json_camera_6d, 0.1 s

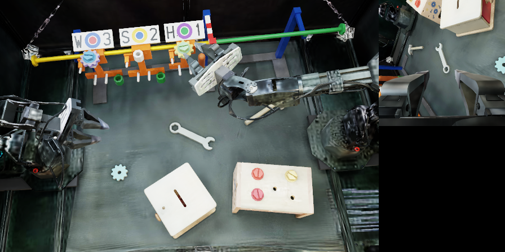R 8 -195 825, -61 -56 56, 74 -65 16, 32. L -225 18 807, 80 24 55, -54 69 48, 38. Camera 1003, -2 -37 -93
{"right": {"position": [0.008, -0.195, 0.825], "rotation": [-0.278, -0.512, -0.813, 0.739, -0.654, 0.159], "gripper": 0.032}, "left": {"position": [-0.225, 0.018, 0.807], "rotation": [0.267, 0.680, -0.683, -0.542, 0.692, 0.477], "gripper": 0.038}}

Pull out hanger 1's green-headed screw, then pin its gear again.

{"right": {"position": [0.005, -0.199, 0.821], "rotation": [-0.265, -0.512, -0.817, 0.742, -0.650, 0.166], "gripper": 0.033}, "left": {"position": [-0.225, 0.018, 0.808], "rotation": [0.268, 0.679, -0.683, -0.543, 0.693, 0.475], "gripper": 0.039}}
